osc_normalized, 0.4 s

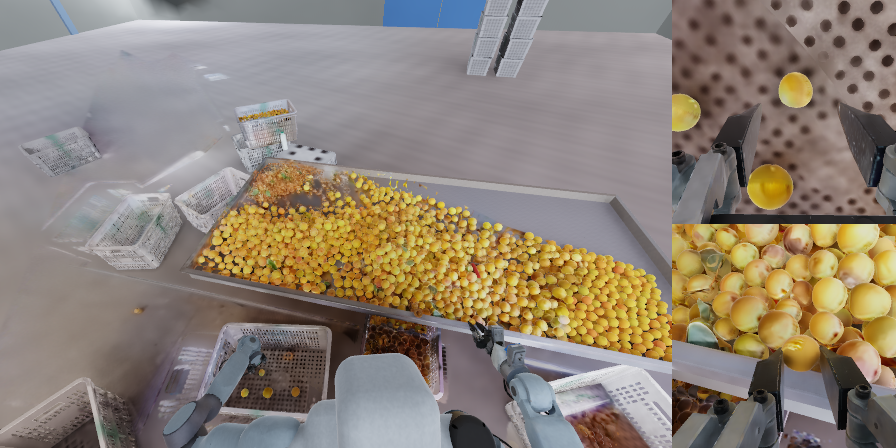R 358 -465 487, 89 4 -46, 4 -100 0, 24. L 366 459 79, 2 8 -100, 64 -77 -5, 50. Camera -50 67 1504, 70 -2 -72, -6 -100 -2

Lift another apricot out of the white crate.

[-0.005, 0.002, -0.070, 0.000, 0.002, -0.012, 0.68, -0.011, 0.012, -0.220, 0.000, 0.000, 0.000, 0.00]
